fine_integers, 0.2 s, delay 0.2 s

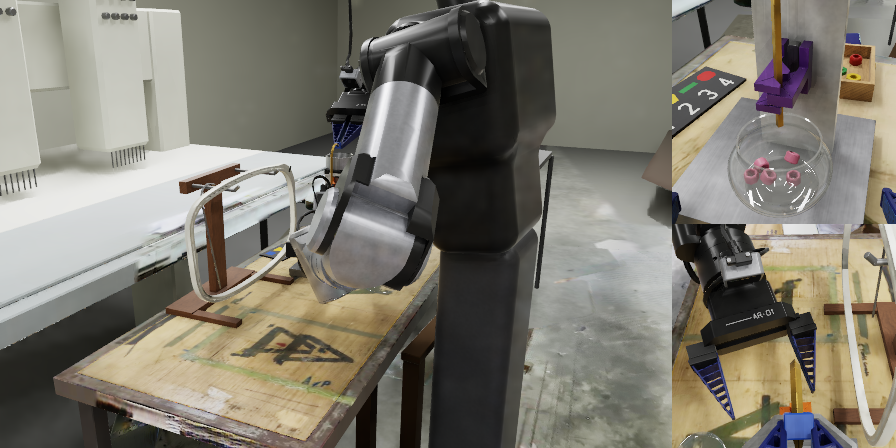R 301 -91 281, -16 87 -46, 98 18 -1, 13. L 254 23 92, 47 -86 -21, -88 -48 0, 95. Camera -344 993 497, 49 -82 -30, -86 -52 0
30096,-9120,28087,-13888,-16557,-8390,1262,25439,2284,9195,17579,-10397,14177,9538

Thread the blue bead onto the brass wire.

29880,-8179,28839,-14998,-18134,-7245,1024,25436,2282,9193,17564,-10408,14184,9574
